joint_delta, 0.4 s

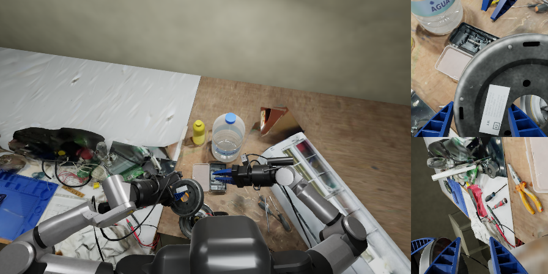R joints -31 -61 28 -109 -119 48 -49, 369 -35 220, 17 90 -40, -31 -34 -89, 30. L joints -44 100 -29 -141 -81 -45 -86, 316 121 265, 32 -57 -76, -89 -46 -3, 53. Camera 50 13 1150, 49 -1 -87, -3 -100 -1

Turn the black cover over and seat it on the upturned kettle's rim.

R391421594455615488772501 L246270420472444156265460
